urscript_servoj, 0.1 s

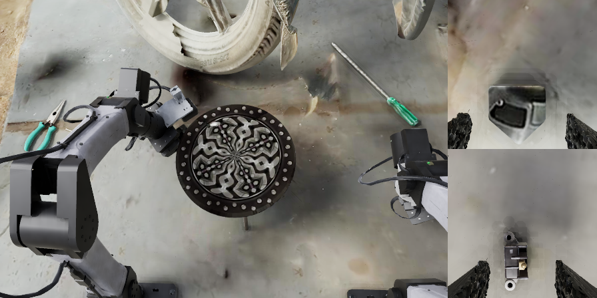R joints 3 77 39 -47 26 76, 215 -343 43, 10 -43 -90, -97 -25 1, 50. L joints -3 105 67 -35 19 47, 379 200 39, 24 -35 -90, -81 -59 2, 70. Camera -2 6 854, 38 9 -92, 3 -100 -8
servoj([0.0467, 1.3450, 0.6873, -0.8146, 0.4479, 1.3278]) # right
rq_move(121) # right
servoj([-0.0594, 1.8287, 1.1628, -0.6127, 0.3373, 0.8179]) # left
rq_move(64) # left

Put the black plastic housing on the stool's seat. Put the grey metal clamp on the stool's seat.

servoj([0.0326, 1.3841, 0.6430, -0.7046, 0.4336, 1.2846]) # right
rq_move(118) # right
servoj([-0.0640, 1.8576, 1.1259, -0.5448, 0.3334, 0.8101]) # left
